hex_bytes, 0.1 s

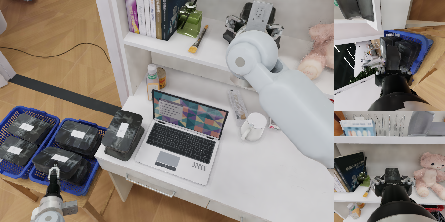R 251 471 640, 30 37 88, 95 -1 -32, 102. L -457 1025 426, -26 40 88, -14 89 -44, 49. Camera 1003, 0 82 57, 100 0 0

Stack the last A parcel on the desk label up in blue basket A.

7D08128CA8077F780A00083B7EB863800800800F04
